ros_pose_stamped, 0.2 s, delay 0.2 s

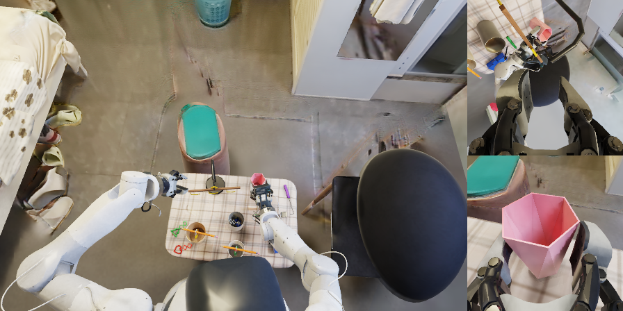R 577 -98 75, 94 27 -18, 28 -96 -1, 69. L 445 200 378, 42 -47 -78, 86 -9 51, 30. Camera 77 6 1433, 42 2 -91, 7 -100 2
right_pose: {position: {x: 0.5771, y: -0.0983, z: 0.0746}, orientation: {x: -0.761, y: -0.103, z: -0.634, w: 0.095}}
right_gripper: {position: 0.0691}
left_pose: {position: {x: 0.4447, y: 0.2001, z: 0.3778}, orientation: {x: 0.737, y: 0.589, z: 0.019, w: 0.332}}
left_gripper: {position: 0.0301}

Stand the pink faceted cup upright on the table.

right_pose: {position: {x: 0.5789, y: -0.0983, z: 0.0742}, orientation: {x: -0.758, y: -0.098, z: -0.638, w: 0.095}}
right_gripper: {position: 0.0842}
left_pose: {position: {x: 0.4440, y: 0.2022, z: 0.3768}, orientation: {x: 0.580, y: 0.745, z: -0.056, w: 0.324}}
left_gripper: {position: 0.0299}
